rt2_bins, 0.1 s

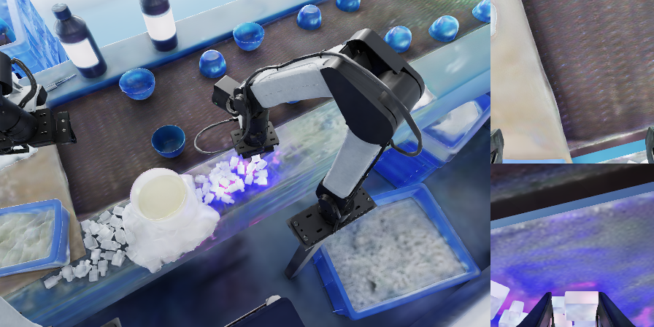R 222 -227 14, -1 -1 -100, -22 -98 1, 30. L 413 183 139, 23 -7 -97, -29 -96 0, 97. Camera -121 -4 712, 42 -24 -87, -50 -87 0

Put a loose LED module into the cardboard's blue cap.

0 126 127 133 128 130 128 195 128 128 128 128 128 128 1
